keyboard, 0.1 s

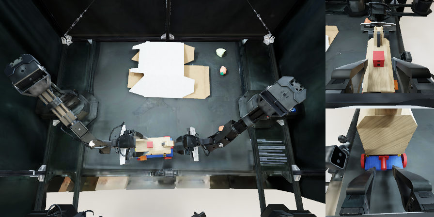R 56 978 116, -86 51 -5, -6 -1 100, 32. L -73 857 109, 86 50 3, 4 -1 -100, 47. Camera 1022, 0 95 30, 100 0 0

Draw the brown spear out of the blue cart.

R> a2 f2 x1 L> d2 f1
